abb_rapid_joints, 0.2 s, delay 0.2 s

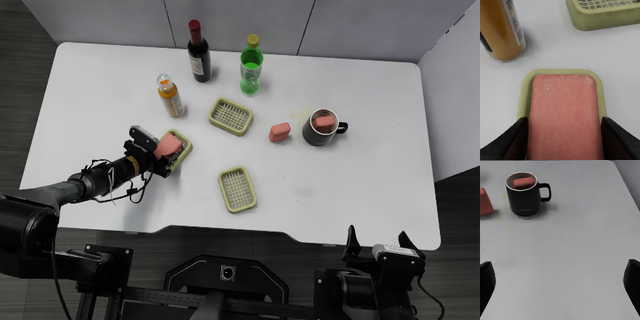R joints -1 1 -24 -4 59 0, 116 -324 224, 85 -6 -52, -5 -100 3, 99. L joints -10 94 -25 45 -23 -24, 319 196 63, 59 -38 -71, -53 -85 0, 55. Camera 41 -29 921, 30 1 -95, 8 -100 1
T_ROB_R: MoveAbsJ [-0.5,1.3,-23.7,-4.1,59.2,0.2], vmax, fine, tool0;
T_ROB_R: g_MoveTo 99.4;
T_ROB_L: MoveAbsJ [-9.8,94.5,-25.4,44.6,-23.5,-24.4], vmax, fine, tool0;
T_ROB_L: g_MoveTo 54.6;

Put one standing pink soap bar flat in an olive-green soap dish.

T_ROB_L: MoveAbsJ [-9.7,98.1,-25.2,39.9,-25.9,-18.9], vmax, fine, tool0;
T_ROB_L: g_MoveTo 42.3;
